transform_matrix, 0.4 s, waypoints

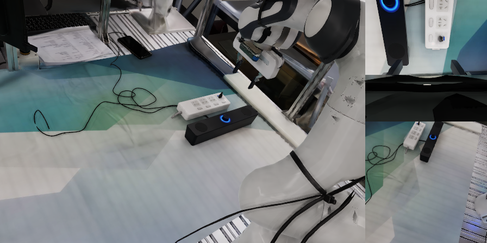R 497 -394 162, 1 0 -100, 100 0 1, 81. Camera -32 458 771, 47 -56 -68, -55 -79 27
matrix: 0.000 1.000 0.014 0.497 1.000 0.000 0.002 -0.394 0.002 0.014 -1.000 0.162; gripper: 0.081

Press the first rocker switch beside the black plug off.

matrix: 0.013 1.000 0.003 0.495 1.000 -0.013 -0.004 -0.391 -0.004 0.003 -1.000 0.164
